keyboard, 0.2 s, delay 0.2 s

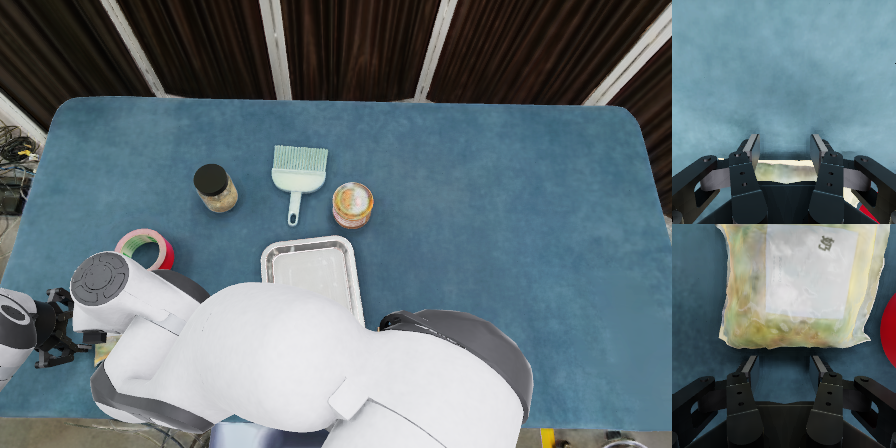R -326 827 114, -14 99 -3, -12 2 99, 46. L -473 829 101, 17 98 1, -9 1 100, 46. Camera 849, 1 93 36, 100 -1 0

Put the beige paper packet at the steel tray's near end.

R> d1 r1 L> a1 r1 x1
